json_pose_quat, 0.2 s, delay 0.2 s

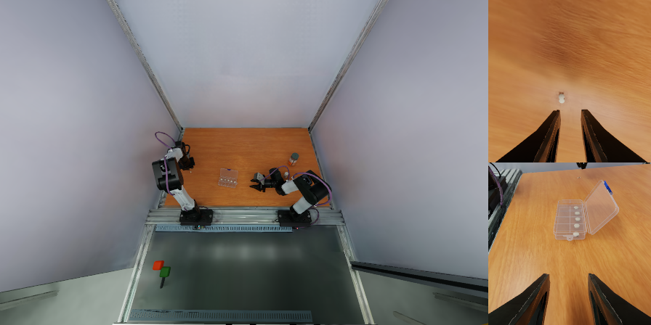R 202 -45 60, 15 90 -42, 98 -17 -2, 36. L 326 398 52, 8 3 -100, 33 -95 0, 21. Camera -162 6 967, 50 0 -86, 0 -100 0
{"right": {"position": [0.202, -0.045, 0.060], "rotation": [0.354, -0.648, -0.537, -0.408], "gripper": 0.036}, "left": {"position": [0.326, 0.398, 0.052], "rotation": [0.007, -0.985, -0.166, -0.044], "gripper": 0.021}}

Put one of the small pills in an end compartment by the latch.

{"right": {"position": [0.202, -0.044, 0.060], "rotation": [0.354, -0.649, -0.537, -0.408]}, "left": {"position": [0.325, 0.409, 0.030], "rotation": [0.007, -0.987, -0.159, -0.013], "gripper": 0.020}}
